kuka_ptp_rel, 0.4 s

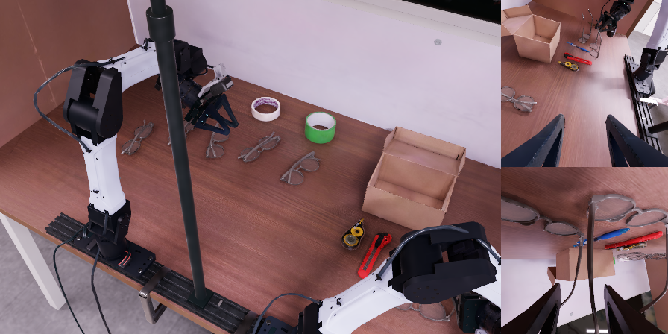R joints -68 120 80 -71 -51 70, 244 -490 96, 63 50 -59, -58 81 8, 41. L joints 1 98 84 -79 63 76, 300 106 257, -1 -89 -45, -96 -12 27, 40. Camera -430 -374 1021, 60 35 -72, 50 -87 0

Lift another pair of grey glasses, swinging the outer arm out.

R: PTP_REL {A1 -0.27, A2 0.26, A3 0.62, A4 -0.55, A5 0.49, A6 -0.42}
R: GRIP(45.2)
L: GRIP(39.6)
